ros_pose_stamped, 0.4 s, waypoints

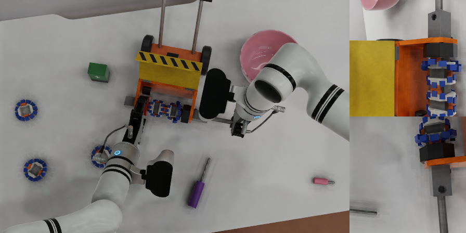R 358 -163 47, 3 7 -100, 94 -35 0, 10. L 412 45 56, 75 -28 -60, -56 21 -80, 58. Camera 152 9 975, 25 -4 -97, -15 -99 0
right_pose: {position: {x: 0.3579, y: -0.1634, z: 0.0471}, orientation: {x: -0.820, y: -0.572, z: -0.031, w: 0.020}}
right_gripper: {position: 0.0097}
left_pose: {position: {x: 0.4122, y: 0.0454, z: 0.0559}, orientation: {x: -0.510, y: 0.734, z: -0.368, w: 0.255}}
left_gripper: {position: 0.0580}

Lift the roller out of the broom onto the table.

right_pose: {position: {x: 0.3579, y: -0.1635, z: 0.0471}, orientation: {x: -0.819, y: -0.572, z: -0.031, w: 0.020}}
right_gripper: {position: 0.0000}
left_pose: {position: {x: 0.4276, y: 0.0394, z: 0.0425}, orientation: {x: -0.509, y: 0.732, z: -0.372, w: 0.258}}
left_gripper: {position: 0.0588}
